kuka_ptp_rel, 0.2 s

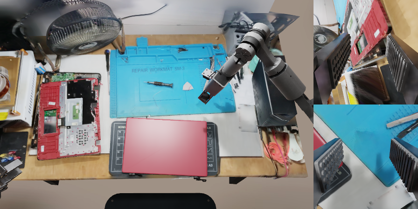R joints -41 77 70 -95 50 112 3, 474 -160 111, 11 13 -99, 77 -64 0, 51. L joints 142 59 -92 -112 -151 25 -150, 223 462 91, 67 -57 -48, -37 30 -88, 38. Camera 15 18 1130, 38 0 -93, 0 -100 0

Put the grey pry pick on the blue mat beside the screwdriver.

END
